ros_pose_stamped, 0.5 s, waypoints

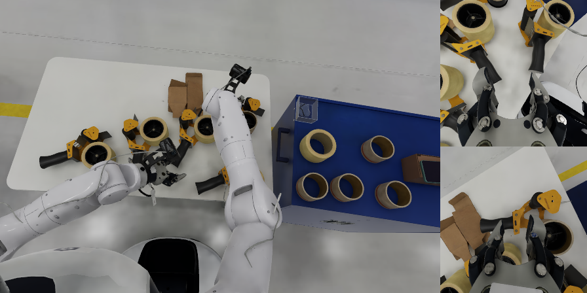R 641 -334 120, 56 -26 -78, -50 -86 -7, 45. L 367 -135 123, 32 -71 -63, -87 -48 10, 68. Camera 154 -205 934, 34 -8 -94, -3 -100 8
right_pose: {position: {x: 0.6414, y: -0.3336, z: 0.1199}, orientation: {x: 0.908, y: -0.259, z: 0.324, w: 0.053}}
right_gripper: {position: 0.0451}
left_pose: {position: {x: 0.3672, y: -0.1353, z: 0.1225}, orientation: {x: 0.788, y: -0.441, z: 0.346, w: 0.257}}
left_gripper: {position: 0.0681}

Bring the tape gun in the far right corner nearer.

right_pose: {position: {x: 0.6434, y: -0.3317, z: 0.0739}, orientation: {x: 0.908, y: -0.260, z: 0.323, w: 0.053}}
right_gripper: {position: 0.0441}
left_gripper: {position: 0.0683}
